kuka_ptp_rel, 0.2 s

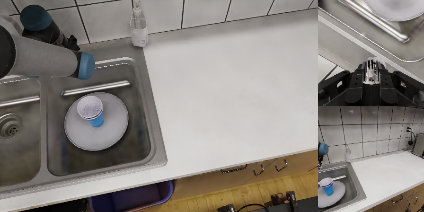R joints -114 -42 98 -162 -85 125, 142 700 75, 4 29 -96, -85 -50 -18, 20. Camera 357 -4 890, 9 46 -88, 98 -20 0

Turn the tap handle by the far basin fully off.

PTP_REL {A1 0.00, A2 0.38, A3 -0.86, A4 0.35, A5 -0.23, A6 -7.82}
GRIP(19.6)
